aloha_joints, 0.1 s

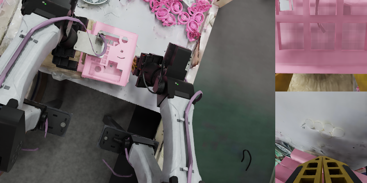R joints 6 77 42 -36 -22 87, 265 -71 72, 28 40 -87, -92 -15 -36, 0. L joints 1 85 53 -57 19 83, 241 109 71, 2 -33 -94, -99 -13 3, 94. Camera 121 59 764, 8 -23 -97, 33 -91 25
[0.009, 1.484, 0.927, -0.999, 0.337, 1.447, 1.00, 0.098, 1.337, 0.738, -0.625, -0.382, 1.512, 0.00]

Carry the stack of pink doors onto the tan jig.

[0.239, 1.476, 0.959, -1.097, 0.517, 1.674, 1.00, 0.370, 1.456, 0.847, -0.478, -0.484, 1.702, 0.00]
